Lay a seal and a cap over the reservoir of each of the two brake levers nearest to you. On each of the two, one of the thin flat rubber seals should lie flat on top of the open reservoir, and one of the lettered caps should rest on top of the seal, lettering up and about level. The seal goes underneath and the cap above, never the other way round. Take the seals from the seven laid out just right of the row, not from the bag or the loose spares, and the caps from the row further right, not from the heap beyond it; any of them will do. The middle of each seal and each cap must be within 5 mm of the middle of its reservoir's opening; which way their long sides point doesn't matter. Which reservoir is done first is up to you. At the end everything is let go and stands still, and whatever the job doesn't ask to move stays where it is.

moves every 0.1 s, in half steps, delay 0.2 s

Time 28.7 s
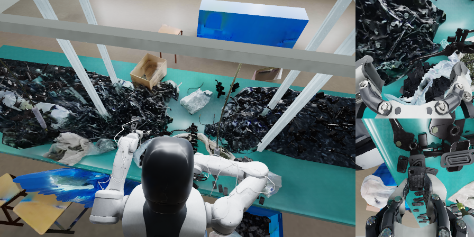C556 R532820345500600500535500594026e602731319 L440788419518560578598500478120e412776298

R493510505500486500490
R496506503498490500490e490486514
R498508500e492486512
R502510502
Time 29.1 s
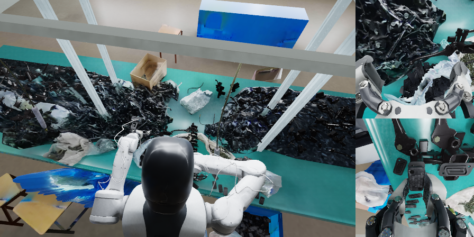C556 R531822346500600499526501597026e600731321 L440788419518560578598500478120e412776298

R502512500
R500508498
R499504496
R499502496
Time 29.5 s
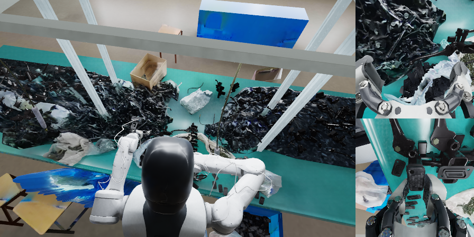C556 R531823346500600499525501597026e599729323 L440788419518560578598500478120e412776298

R499502496
R499502496
R499502496
R499502496
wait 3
R500500500500500500514
R500500500500500500508
R500500500500500500505
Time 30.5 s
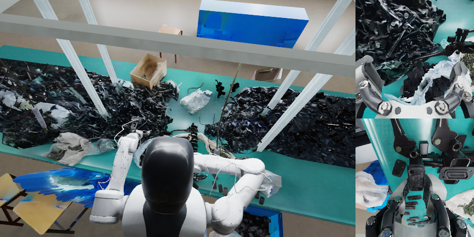C556 R531823346500600499525501597029e599730323 L440788419518560578598500478120e412776298

hold
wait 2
R500484500
R500468500
R501474504
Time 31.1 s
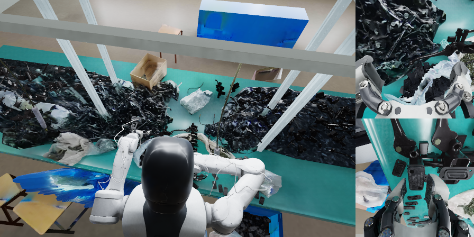C556 R531823345500600498525502597035e599729323 L440788419518560578598500478120e412776298

R501490506
R503498504
R503498504
R503498504
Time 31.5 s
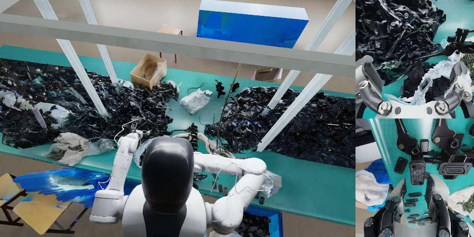C556 R531819346500600499525501597035e601728321 L440788419518560578598500478120e412776298

R503498504
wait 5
R527500491500484500500
R554500485500468500500
R565502479500464500500
R565504479500464500500
R565506479500464500500
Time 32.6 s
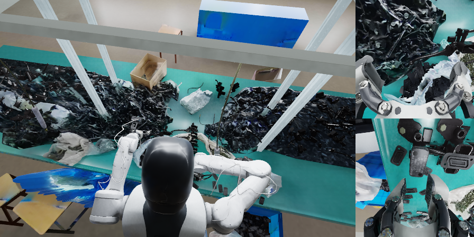C556 R540819344500600499506501600035e606725316 L440788419518560578598500478120e412776298

R565506479500466500500
R565506477500466500500
R565508477500464500500
R563510477498464500500
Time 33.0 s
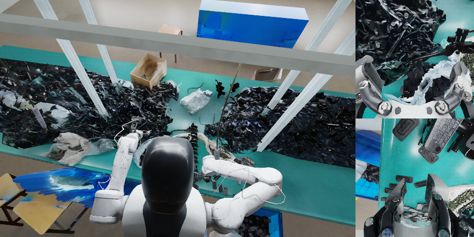C556 R553820340500600500478500598035e614723305 L440788419518560578598500478120e412776298

R563512477498466500500
R563512477500466500500
R563514477500466500500
R563514475498466500500
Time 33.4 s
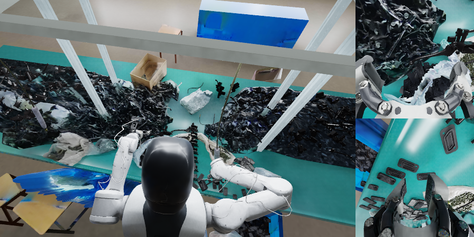C556 R567823336501600500452500588035e619721293 L440788419518560578598500478120e412776298

R565514475498466500500
R568512480500466498500
R568512480500466498500
R563512479498466500500
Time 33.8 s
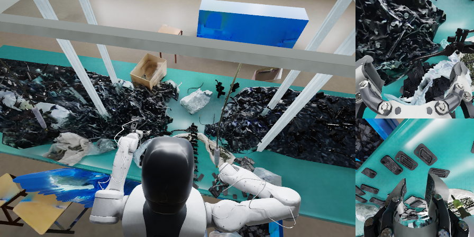C556 R580825332501600500430500571035e622719282 L440788419518560578598500478120e412776298

R565512479498466500500
R566512481500466500500
R565512479500466500500
R565512477498466500500
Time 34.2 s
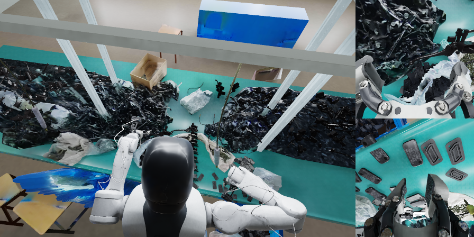C556 R592827329501600500415501552035e623719272 L440788419518560578598500478120e412776298

R565512479498466500500
R565514479500466500500
R564516471498466498500
R548518470496470499500e504456524
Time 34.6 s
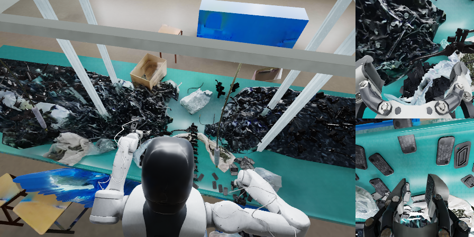C556 R606829326500600502404500528035e623719264 L440788419518560578598500478120e412776298

R552518471496464499500e502450536
R552520473496460499500e502446546
R550522473496460501500e501446555
R543522476494460501500e500452559
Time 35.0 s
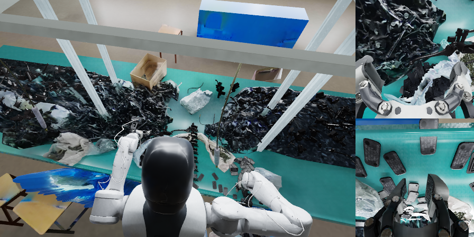C556 R613830324501600502402501519035e623714266 L440788419518560578598500478120e412776298

R531524480494458501500e496452572
R521524482494460503500e495458576
R511524484494464503500e494466572
R505522483494470501500e493476564
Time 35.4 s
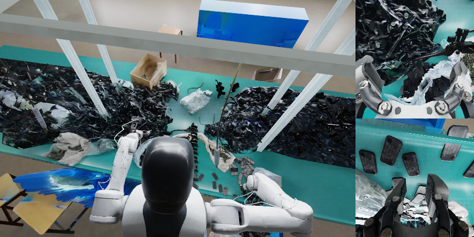C556 R620831322501600503400501502035e623707272 L440788419518560578598500478120e412776298

R505516481494484499500
R504514485496494501500
R503512493e496498525
R501512494e493494532
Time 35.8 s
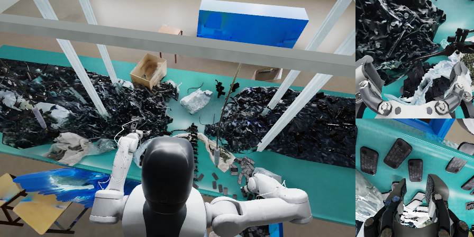C556 R621834321501600501401501488035e622703281 L440788419518560578598500478120e412776298

R501508492
R499504492
R499502496
hold
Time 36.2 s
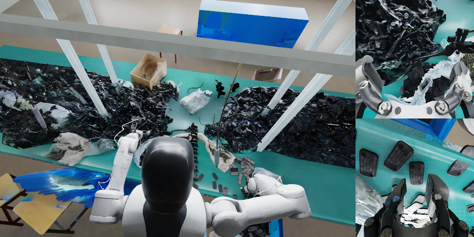C556 R621836320501600501401501488035e621703284 L440788419518560578598500478120e412776298

R499502496
R497502496
R497502496
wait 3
R498508500
R499518504
R500518502e495506527
R502516500e491496542
R503510495
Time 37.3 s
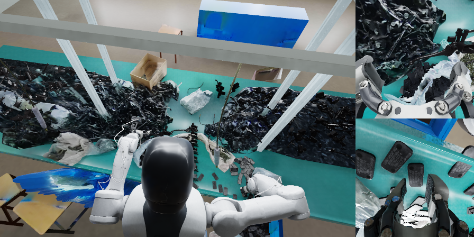C556 R621838321500600501401500489035e621705285 L440788419518560578598500478120e412776298

R501508496
R500504500500498500482e492494524
R502502500500500500482e494494521
R501502494498500498489
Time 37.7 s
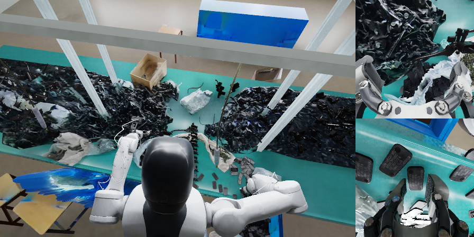C556 R621840321500600501401500488028e620705290 L440788419518560578598500478120e412776298

R501502494498500498491
R501502494498500500491
R501502494498500500491
R501484494
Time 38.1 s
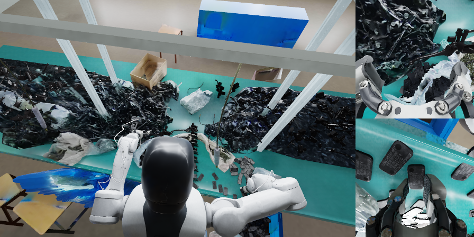C556 R621840322501600501401501487026e619703292 L440788419518560578598500478120e412776298

R501468494
R500474502e486466523
R501490504e490482522
R501500496
